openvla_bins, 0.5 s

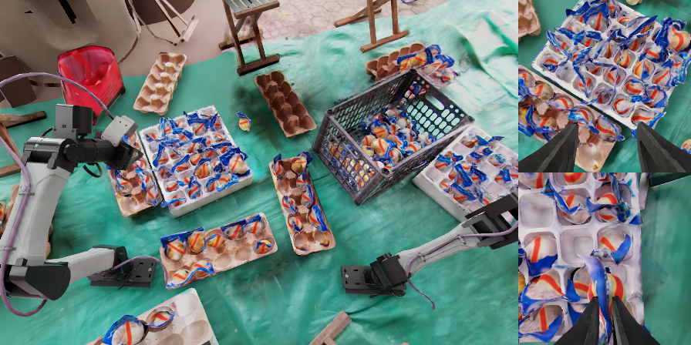R 847 78 888, 27 21 94, 58 74 -34, 10. L -360 -61 787, 30 -7 95, 85 47 -23, 46. Camera 966, 2 -47 -88

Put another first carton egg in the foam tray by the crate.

128 127 128 128 127 128 14 128 128 128 128 128 128 134
